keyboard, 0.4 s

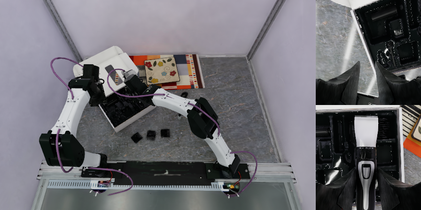R -152 839 541, -41 67 62, 84 1 54, 34. L -314 784 464, -16 90 40, 95 3 29, 25. Camera 944, -3 87 49, 100 3 0

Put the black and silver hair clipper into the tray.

R> a10 f4 w5 q1 x34 L> s2 q1 x1
